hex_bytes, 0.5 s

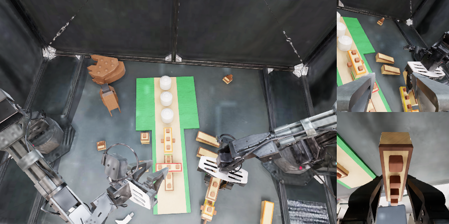R 164 794 111, -10 96 -25, 94 1 -34, 31. L -22 627 138, 65 39 65, 75 -47 -46, 50. Camera 867, 1 90 44, 100 -1 0

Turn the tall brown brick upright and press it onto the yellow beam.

8088298C3800800800FFF800800800800800800354
